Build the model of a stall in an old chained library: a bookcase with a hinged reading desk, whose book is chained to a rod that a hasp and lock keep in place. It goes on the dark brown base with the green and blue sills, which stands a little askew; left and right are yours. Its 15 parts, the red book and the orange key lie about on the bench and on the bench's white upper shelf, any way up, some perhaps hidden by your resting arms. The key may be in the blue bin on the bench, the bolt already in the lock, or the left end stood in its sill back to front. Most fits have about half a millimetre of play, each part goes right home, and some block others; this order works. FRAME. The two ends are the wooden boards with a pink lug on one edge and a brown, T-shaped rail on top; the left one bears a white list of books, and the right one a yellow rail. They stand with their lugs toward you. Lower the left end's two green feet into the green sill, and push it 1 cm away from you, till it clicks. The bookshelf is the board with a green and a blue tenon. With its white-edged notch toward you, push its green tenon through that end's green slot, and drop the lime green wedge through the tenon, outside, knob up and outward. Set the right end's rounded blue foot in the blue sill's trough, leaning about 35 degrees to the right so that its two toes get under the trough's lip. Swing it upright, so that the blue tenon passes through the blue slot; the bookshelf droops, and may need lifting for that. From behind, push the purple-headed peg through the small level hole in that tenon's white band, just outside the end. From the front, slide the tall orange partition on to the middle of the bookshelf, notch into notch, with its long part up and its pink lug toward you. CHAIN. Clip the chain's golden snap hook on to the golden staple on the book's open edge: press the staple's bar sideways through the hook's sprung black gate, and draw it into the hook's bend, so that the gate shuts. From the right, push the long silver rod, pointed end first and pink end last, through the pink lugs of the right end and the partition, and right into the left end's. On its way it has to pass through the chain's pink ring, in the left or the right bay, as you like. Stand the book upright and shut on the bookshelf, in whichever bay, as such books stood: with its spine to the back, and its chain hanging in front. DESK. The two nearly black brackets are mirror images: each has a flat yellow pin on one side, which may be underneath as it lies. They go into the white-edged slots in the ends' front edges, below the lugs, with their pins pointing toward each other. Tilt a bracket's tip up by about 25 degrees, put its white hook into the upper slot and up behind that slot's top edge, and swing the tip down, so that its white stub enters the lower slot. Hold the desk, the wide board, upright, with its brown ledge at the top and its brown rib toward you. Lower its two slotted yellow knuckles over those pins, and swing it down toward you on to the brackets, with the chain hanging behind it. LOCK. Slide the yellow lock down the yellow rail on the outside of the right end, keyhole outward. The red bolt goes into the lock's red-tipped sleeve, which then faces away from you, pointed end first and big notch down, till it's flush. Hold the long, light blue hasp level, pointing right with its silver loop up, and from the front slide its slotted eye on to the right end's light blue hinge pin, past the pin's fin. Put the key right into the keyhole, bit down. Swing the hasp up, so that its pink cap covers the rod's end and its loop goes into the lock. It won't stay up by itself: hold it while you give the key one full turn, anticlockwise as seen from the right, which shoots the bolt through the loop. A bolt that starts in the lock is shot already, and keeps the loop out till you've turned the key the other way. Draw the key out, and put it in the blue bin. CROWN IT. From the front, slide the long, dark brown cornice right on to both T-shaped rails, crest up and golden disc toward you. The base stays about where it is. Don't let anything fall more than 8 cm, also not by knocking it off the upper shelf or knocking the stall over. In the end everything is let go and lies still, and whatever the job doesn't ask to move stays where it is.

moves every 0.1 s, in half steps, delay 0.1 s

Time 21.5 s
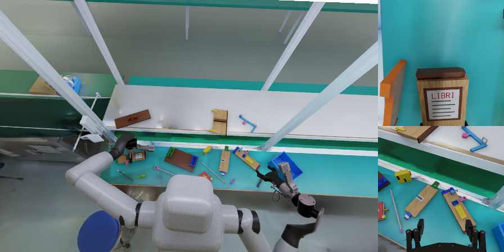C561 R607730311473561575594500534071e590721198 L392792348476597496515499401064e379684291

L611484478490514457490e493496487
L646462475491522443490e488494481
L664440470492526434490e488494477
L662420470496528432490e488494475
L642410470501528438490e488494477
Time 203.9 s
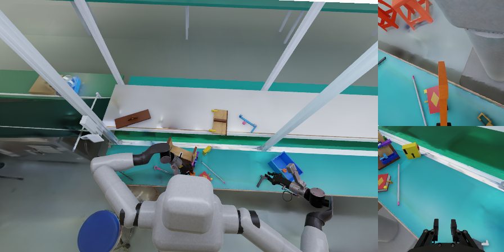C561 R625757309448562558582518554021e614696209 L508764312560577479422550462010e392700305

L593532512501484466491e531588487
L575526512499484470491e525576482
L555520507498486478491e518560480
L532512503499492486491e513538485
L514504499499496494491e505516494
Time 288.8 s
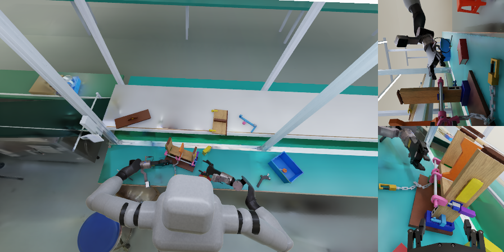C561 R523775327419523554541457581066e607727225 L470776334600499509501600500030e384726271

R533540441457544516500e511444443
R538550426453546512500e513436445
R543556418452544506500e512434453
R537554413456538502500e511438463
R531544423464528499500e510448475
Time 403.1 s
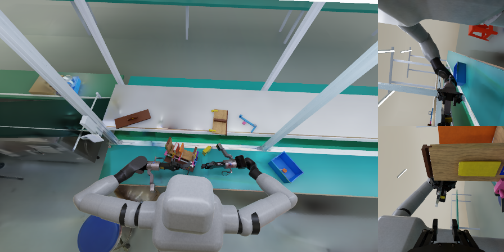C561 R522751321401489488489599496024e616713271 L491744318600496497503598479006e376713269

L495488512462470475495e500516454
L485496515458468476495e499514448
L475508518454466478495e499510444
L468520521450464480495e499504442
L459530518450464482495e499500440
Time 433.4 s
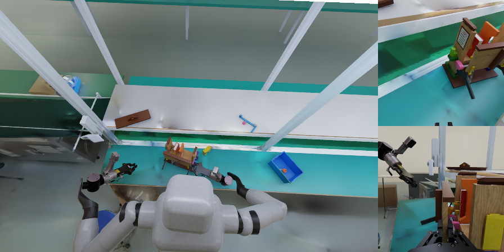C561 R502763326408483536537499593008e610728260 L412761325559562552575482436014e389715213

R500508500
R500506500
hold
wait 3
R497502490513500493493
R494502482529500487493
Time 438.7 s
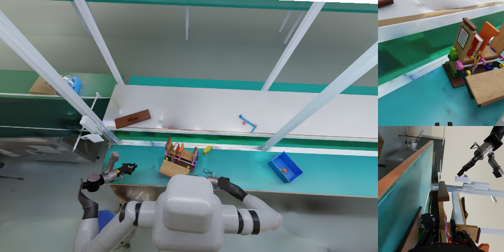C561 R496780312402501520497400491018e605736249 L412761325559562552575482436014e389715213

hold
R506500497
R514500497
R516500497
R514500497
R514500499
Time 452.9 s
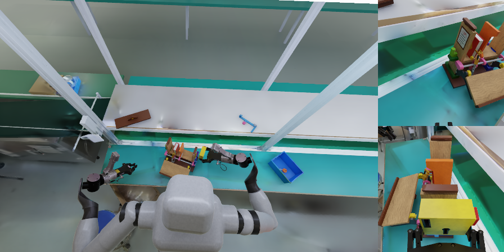C561 R522753341419549531536500593066e601739248 L412761325559562552575482436014e389715213

R502496502
R502496502
R502496502
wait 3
R486500501e494504505
R456500502e483514516
R444500501e478518520
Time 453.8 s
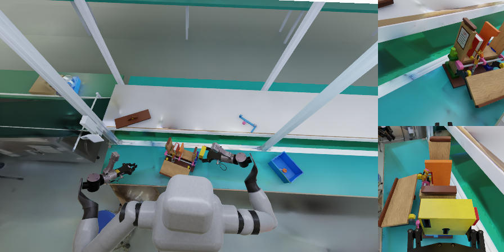C561 R521752342419549532537500593066e601739248 L412761325559562552575482436014e389715213

R466496499e487510511
R490498499
hold
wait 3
R498506500
R498510500
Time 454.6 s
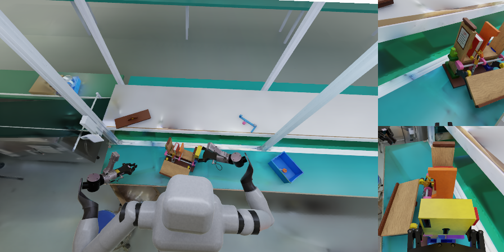C561 R515752342419549532536500593066e598741250 L412761325559562552575482436014e389715213

R498508500
R498506500
R498508500
R500508500
R500508500
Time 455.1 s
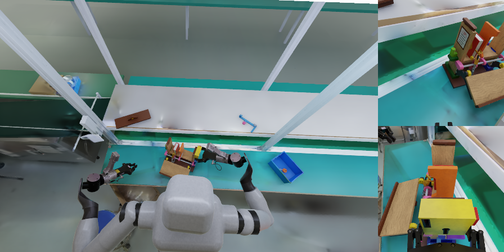C561 R515753342419549532536500593066e598742250 L412761325559562552575482436014e389715213

R500508500
R500506500
R500506500
R498508500
R498508500
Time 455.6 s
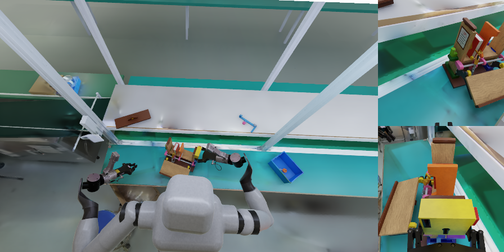C561 R515755342419549532536500593066e598742250 L412761325559562552575482436014e389715213

R500506498
R500508500
R500508500
R500508500
R500506500
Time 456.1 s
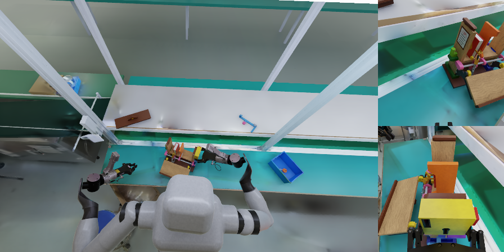C561 R514756342419549532536500593066e598742250 L412761325559562552575482436014e389715213

R500506500
R500504500
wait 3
R500514500
R500522500
R500522498
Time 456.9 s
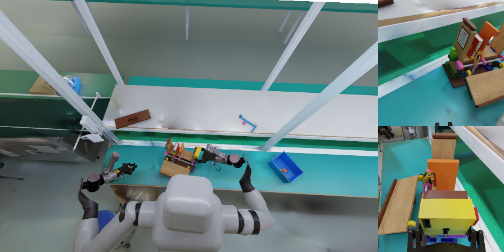C561 R514758342419549532536500593066e597742249 L412761325559562552575482436014e389715213

R500520500
R500520500
R500518500
R500516500
R500514500
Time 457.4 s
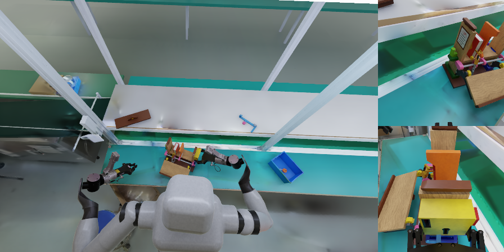C561 R514763342419549532536500593066e597743248 L412761325559562552575482436014e389715213

R500514500
R500512500
R500512500
R500510500
R500508500
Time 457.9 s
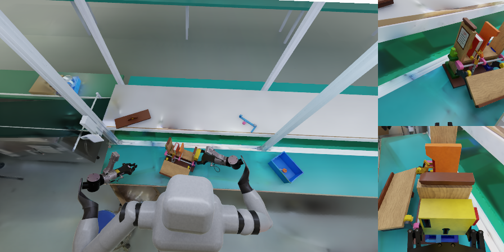C561 R514766342419549532536500593066e596743247 L412761325559562552575482436014e389715213

R500506500
R500506500
R500508500
R500508500
R500506500
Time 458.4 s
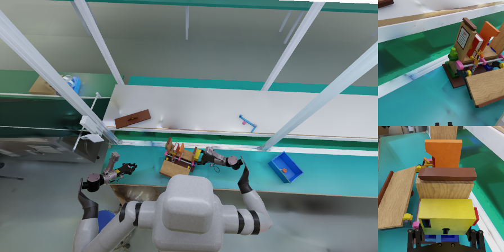C561 R514768342419549532536500593066e596743247 L412761325559562552575482436014e389715213

R500506500
R500506500
R500506500
R500506500
R500508500
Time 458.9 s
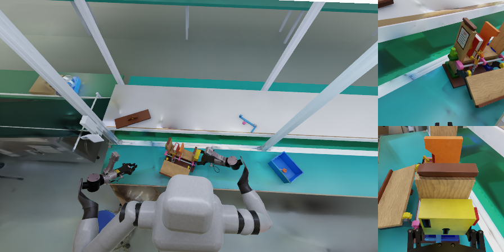C561 R514769342419549532536500593066e596743247 L412761325559562552575482436014e389715213

R500508500
R500506500
R502506498
R502506498
R502506500
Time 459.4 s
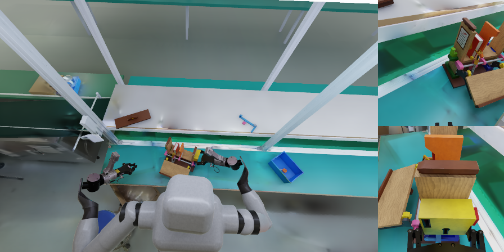C561 R514770342418548532536500593066e595743247 L412761325559562552575482436014e389715213

R502506500
R502506498
R502506498
R502506500
R502506500
R502506500
R502506500
R502506500
R502506500
R502506500
R502506500
R500502500500500500514
R500500500
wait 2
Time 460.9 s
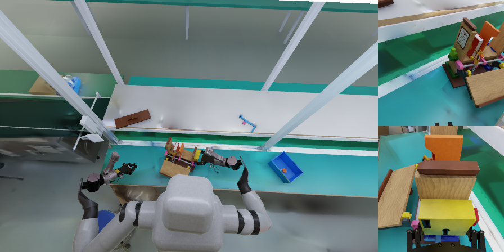C561 R514770342418548532536500593069e596743246 L412761325559562552575482436014e389715213

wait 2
R516492495e509494491
R543476484e524480478
R553470481e530476473
R531486491e517486484
R508498497
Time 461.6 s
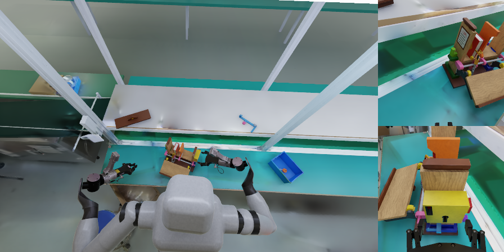C561 R521766340418548532536500593070e599741243 L412761325559562552575482436014e389715213

hold
hold
hold
R502498500500500500471
R502498500500500500471
R502498500500500500482
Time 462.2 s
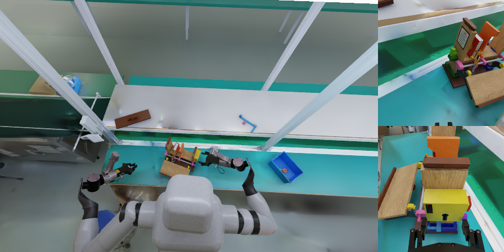C561 R521766340418548532536500593052e599740243 L412761325559562552575482436014e389715213

hold
hold
hold
R514508505502500496500e506496499
R554526515509498483500e516486503
R609548529513496469500e533472505
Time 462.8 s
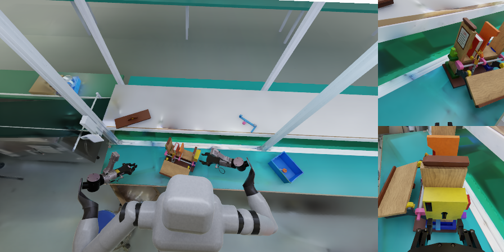C561 R524767340420550532535497594042e601739243 L412761325559562552575482436014e389715213

R662560538516494454500e545458508
R706562538517492442500e551446508
R739552527515488436500e553438507
R764534513510486431500e553432507
R771508499504486431500e549428508
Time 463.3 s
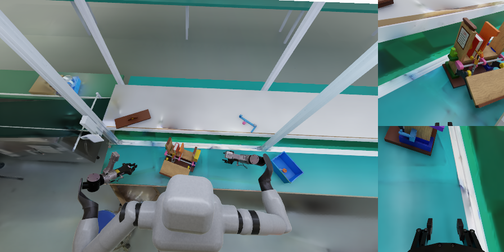C561 R572782346447578533517471594042e612727245 L412761325559562552575482436014e389715213

R756484486496488436500e541432506
R723470477493490444500e531440507
R671464477494494458500e522452504
R605472483496498474500e512470503
R541488492497500490500e504488502
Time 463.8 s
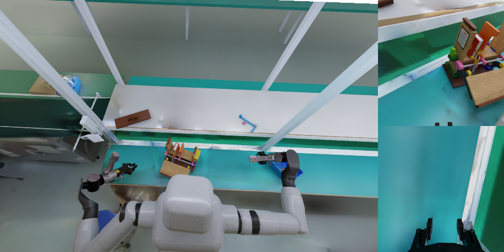C561 R627777342487595527492472596042e620713246 L412761325559562552575482436014e389715213

R508500497
hold
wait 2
R514500499500498496500e500498502
R551496492499490486500e502494502
R597490482498484474500e504488502
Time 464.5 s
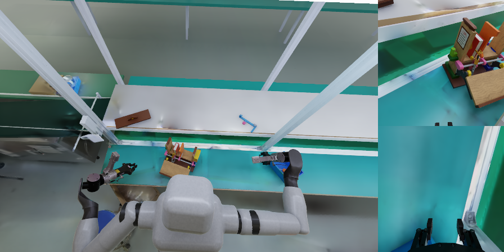C561 R633777340492596526488474596042e621711246 L412761325559562552575482436014e389715213

R628482469495480466500e506482499
R641476454489478465500e508480499
R639472440483480467500e506480501
R625470437481482471500e506482499
R595472444484486477500e506484499
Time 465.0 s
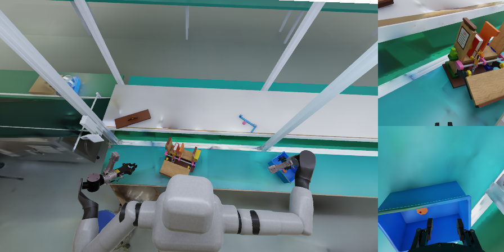C561 R666772328516597516463491592042e623707246 L412761325559562552575482436014e389715213

R557482465491492487500e504490498
R523494486e502496500
R504500496
hold
hold
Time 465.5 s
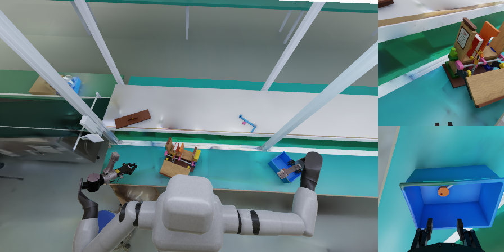C561 R676769322524597511458500591042e623705246 L412761325559562552575482436014e389715213

hold
hold
R504510502
R506522503
R504530504e505484508
R504532504e507478507
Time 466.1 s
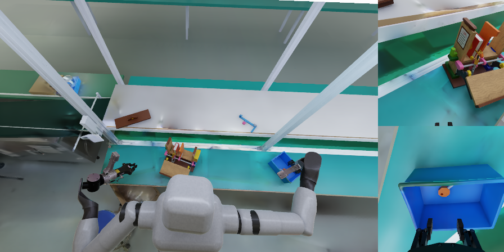C561 R677772323524596512458500591042e623705247 L412761325559562552575482436014e389715213

R510518495
R506518499
R506522503
R502530504e499504512
R504530504e499502514
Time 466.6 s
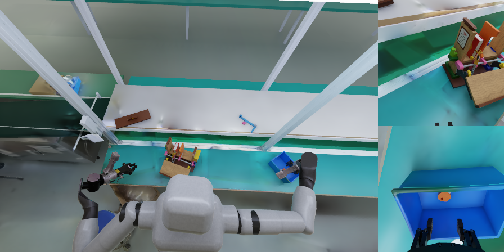C561 R678778323524596511457500591042e623705249 L412761325559562552575482436014e389715213

R506518499
R502518502
R504526504
R504532504
R503530506
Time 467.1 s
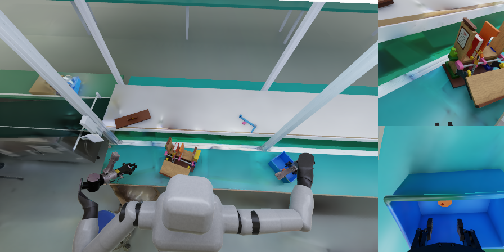C561 R680784323524596511458501591042e623707251 L412761325559562552575482436014e389715213

R500520504
R500518504
R504520504
R502522504e499500514
R500520504e499498512
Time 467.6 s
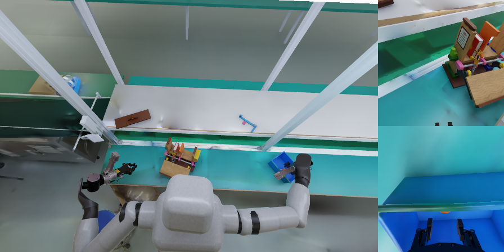C561 R681789324524596511458500591042e621710254 L412761325559562552575482436014e389715213

R504516500
R504514502
R500514502
R500512502
R500512502
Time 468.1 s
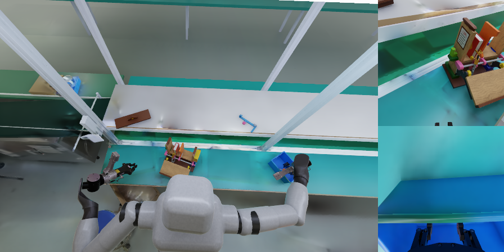C561 R682793325524596511458500591042e621710257 L412761325559562552575482436014e389715213

R500512502
R500512502
R500510502
R498510502
R498508502
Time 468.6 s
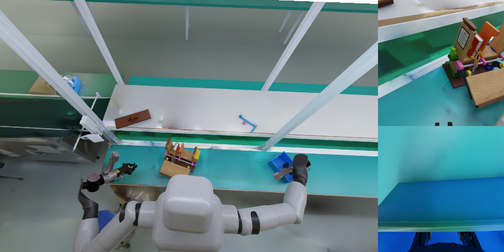C561 R683795325524596511458500591042e620712258 L412761325559562552575482436014e389715213

R500508500
R500508500e503492508
R500508500e503492508
R504504500
R504504502
